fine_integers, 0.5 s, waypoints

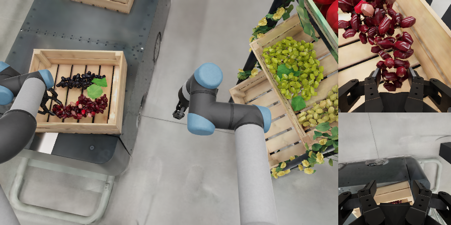R 565 2 821, 3 27 -96, -99 13 1, 65. L 543 576 563, -14 -57 -81, -97 23 1, 47. Camera 168 -42 1788, 35 7 -93, 20 -98 0
56494,212,82106,-19324,21987,2804,6462,54273,57564,56322,16157,-20290,5110,4699

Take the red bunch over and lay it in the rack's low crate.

56529,216,82120,-19318,22018,2830,6482,54273,57564,60822,16044,-20186,5337,718
